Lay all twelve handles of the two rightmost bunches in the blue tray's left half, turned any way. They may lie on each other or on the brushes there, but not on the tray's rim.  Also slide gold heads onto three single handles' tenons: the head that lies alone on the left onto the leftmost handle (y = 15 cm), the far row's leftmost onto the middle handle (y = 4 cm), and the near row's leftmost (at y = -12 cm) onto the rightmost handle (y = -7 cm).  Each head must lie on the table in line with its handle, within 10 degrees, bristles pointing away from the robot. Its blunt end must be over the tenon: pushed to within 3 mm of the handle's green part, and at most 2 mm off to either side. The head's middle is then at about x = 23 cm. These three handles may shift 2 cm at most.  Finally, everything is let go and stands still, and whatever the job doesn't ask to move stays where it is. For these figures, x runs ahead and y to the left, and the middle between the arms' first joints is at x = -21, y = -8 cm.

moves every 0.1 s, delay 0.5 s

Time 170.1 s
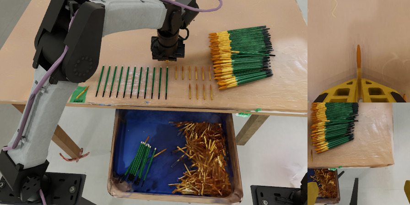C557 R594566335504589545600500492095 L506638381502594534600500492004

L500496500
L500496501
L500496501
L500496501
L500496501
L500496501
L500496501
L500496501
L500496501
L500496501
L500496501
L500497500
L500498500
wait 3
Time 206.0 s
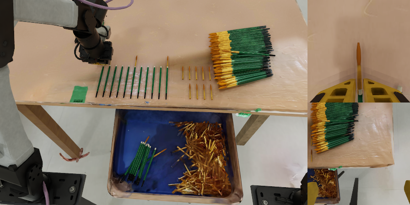C557 R594566335504589545600500492095 L451639380501596529600501492012

L501481502505500499500
L503461506510500497500
L517448498511500497508
L532439490510500498508
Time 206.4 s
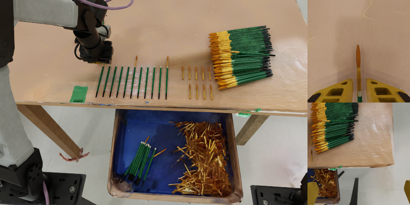C557 R594566335504589545600500492095 L451639381501595530600501492014

L544444479505500499513
L547451473501499501509
L542455471499497502514
L538455469499495502510
L521465477500495502505
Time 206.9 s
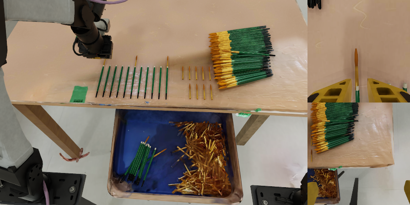C557 R594566335504589545600500492095 L454631382503593536600499492019

L504476486500495502500
L491486492500495502500
L487489497500495502500
L490487500502496501500
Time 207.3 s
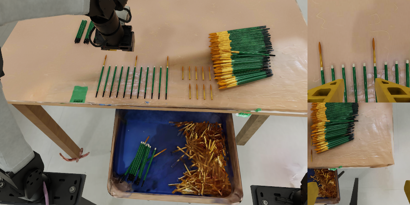C557 R594566335504589545600500492095 L473618375506592539599499488037

L491487501502497500500
L493487502503498500500
L496489502
L499493502
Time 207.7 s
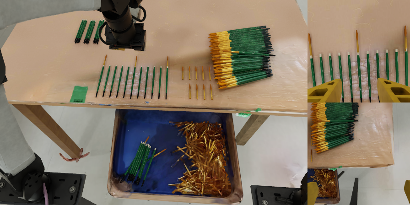C557 R594566335504589545600500492095 L479614370504593537599500489039

hold
L501502500
L501503499
L501503500
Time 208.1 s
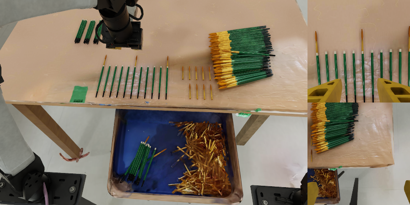C557 R594566335504589545600500492095 L476611370502592538600501491039

L501503500
L501503500
L501503500
L501503500
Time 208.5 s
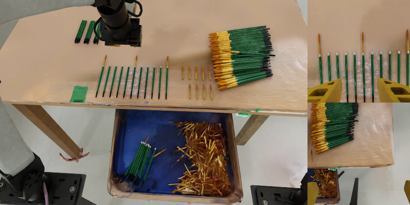C557 R594566335504589545600500492095 L476610370502592540600501492039

L500503500
L500503500
L501502500
L500503500
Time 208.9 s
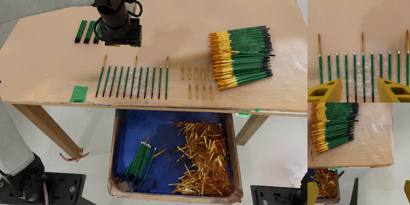C557 R594566335504589545600500492095 L476610370502592540600501492039

L500502500
L500502500
L500502500
L500502500
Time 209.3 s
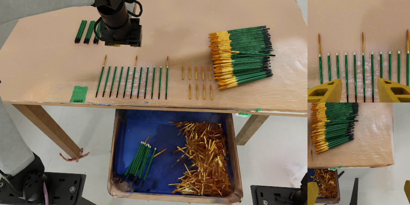C557 R594566335504589545600500492095 L476610370502592540600501492039

L500502500
L500502500
L500502500
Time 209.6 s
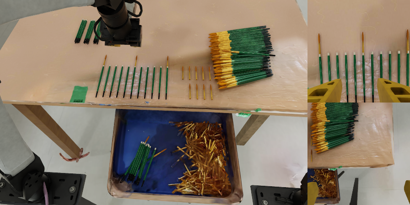C557 R594566335504589545600500492095 L476610370502592540600501492039

L500502500
L500502500
L500502500
L500502499
done
